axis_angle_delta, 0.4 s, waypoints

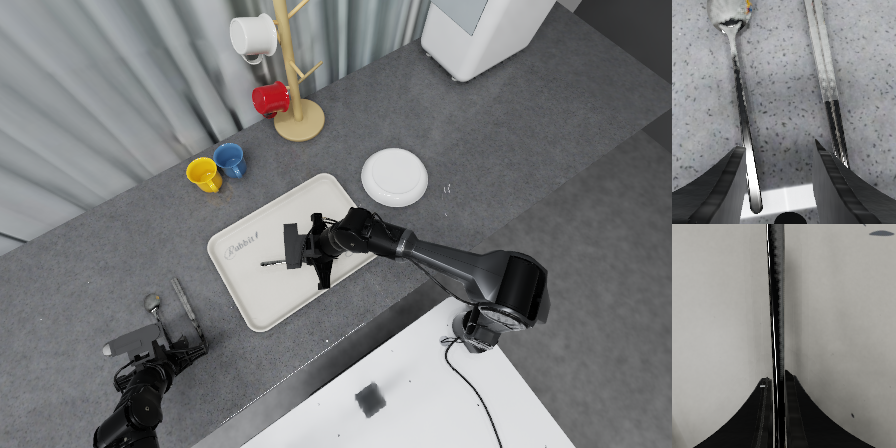R 346 -49 55, 27 40 -88, 89 -46 6, 5. L 342 286 55, 50 -5 -87, -19 -98 -6, 39. Camera 155 -4 760, 29 -20 -93, -56 -83 0

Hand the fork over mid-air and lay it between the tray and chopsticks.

right position: 0.4 1.8 2.7; rotation: -0.05 -0.34 0.94 15.0; gripper: 0.0
left position: -0.3 -5.4 4.3; rotation: 0.22 -0.27 -0.94 19.6; gripper: 3.9
